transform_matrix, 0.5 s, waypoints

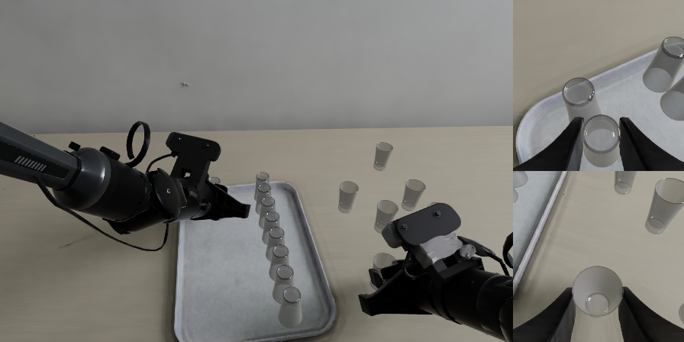R 296 -199 45, 69 24 -68, 33 -94 0, 32. L 449 58 51, 72 -23 -65, -34 -94 -4, 25. Camera 6 -21 462, 78 1 -63, 0 -100 -2
right matrix: 0.646 0.328 0.689 0.296 0.224 -0.945 0.240 -0.199 0.730 -0.001 -0.684 0.045; gripper: 0.032
left matrix: 0.603 -0.336 0.724 0.449 -0.244 -0.941 -0.233 0.058 0.759 -0.036 -0.650 0.051; gripper: 0.025

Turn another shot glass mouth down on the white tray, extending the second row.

right matrix: 0.644 0.269 0.717 0.307 0.062 -0.952 0.301 -0.187 0.763 -0.149 -0.629 0.099; gripper: 0.028
left matrix: 0.604 -0.336 0.722 0.449 -0.245 -0.941 -0.232 0.058 0.758 -0.037 -0.651 0.050; gripper: 0.041
